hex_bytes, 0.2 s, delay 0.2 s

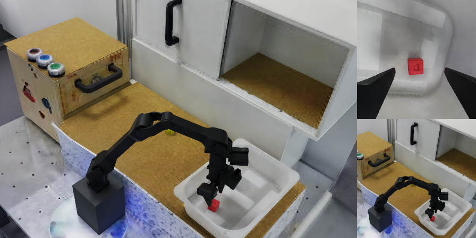R 197 1115 891, 5 97 -24, -52 -18 -84, 86. Camera 1184, 4 65 76, 100 -6 0

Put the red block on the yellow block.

7F97F38288088037F01BB
